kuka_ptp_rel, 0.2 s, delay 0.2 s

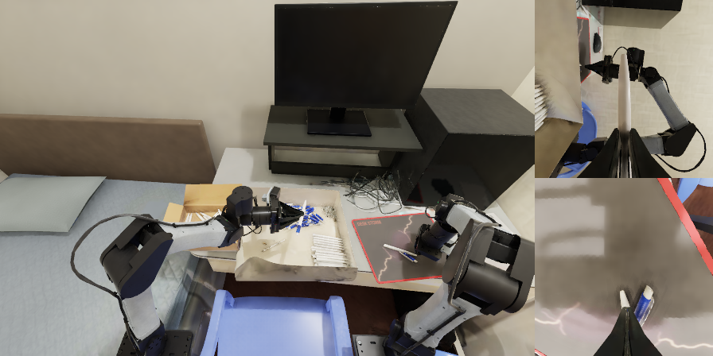R joints -31 100 65 -51 -1 90, 275 -494 39, 7 -3 -100, -85 51 -7, 0. L joints -40 106 60 40 45 -90, 305 -79 208, 9 -99 -8, 8 -7 99, 9. Camera -105 -14 791, 70 4 -72, 3 -100 -3

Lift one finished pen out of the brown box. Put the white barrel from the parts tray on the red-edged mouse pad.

R: PTP_REL {A1 -0.10, A2 0.76, A3 -0.19, A4 0.28, A5 -0.12, A6 -0.03}
L: GRIP(4.1)
